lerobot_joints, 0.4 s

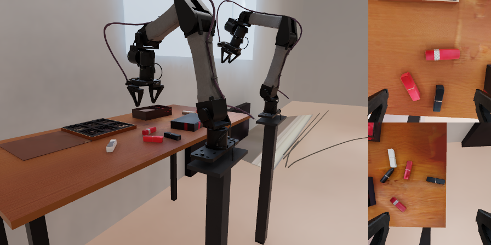R joints -13 75 90 -78 -6 -11, 277 -356 307, 45 0 -89, -1 -100 0, 90. L joints -12 104 85 -65 -1 -13, 355 238 142, 11 -1 -99, 1 -100 1, 90. Camera -290 914 287, 54 -80 -24, -83 -56 0
{"right_j1.pos": -13.0, "right_j2.pos": 75.0, "right_j3.pos": 89.6, "right_j4.pos": -78.5, "right_j5.pos": -5.8, "right_j6.pos": -11.2, "right_grip.pos": 100, "left_j1.pos": -12.0, "left_j2.pos": 104.1, "left_j3.pos": 85.3, "left_j4.pos": -64.9, "left_j5.pos": -0.9, "left_j6.pos": -12.6, "left_grip.pos": 100}

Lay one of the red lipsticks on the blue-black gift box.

{"right_j1.pos": -13.0, "right_j2.pos": 75.0, "right_j3.pos": 89.6, "right_j4.pos": -78.5, "right_j5.pos": -5.8, "right_j6.pos": -11.2, "right_grip.pos": 100, "left_j1.pos": -14.4, "left_j2.pos": 116.7, "left_j3.pos": 87.6, "left_j4.pos": -60.8, "left_j5.pos": 0.0, "left_j6.pos": -18.3, "left_grip.pos": 100}
